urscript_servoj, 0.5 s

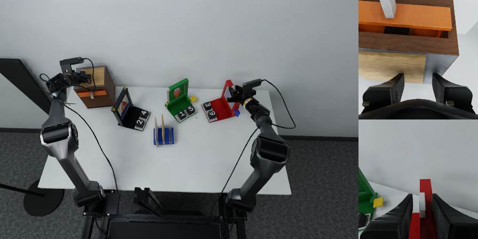R joints -14 107 -66 -72 -33 54, 520 -310 187, 86 33 -38, 36 -93 0, 28. L joints 21 115 -100 -24 34 22, 549 454 203, 72 8 -69, -19 98 -8, 43. Camera -98 -50 1001, 47 1 -88, 3 -100 1
servoj([-0.2510, 1.8694, -1.1513, -1.2628, -0.5798, 0.9468]) # right
rq_move(184) # right
servoj([0.3676, 2.0099, -1.7469, -0.4131, 0.6019, 0.3768]) # left
rq_move(144) # left

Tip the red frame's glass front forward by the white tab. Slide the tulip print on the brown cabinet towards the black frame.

servoj([-0.2509, 1.8697, -1.1522, -1.2624, -0.5796, 0.9424]) # right
rq_move(255) # right
servoj([0.3522, 2.0071, -1.7381, -0.4029, 0.5972, 0.3637]) # left
rq_move(143) # left
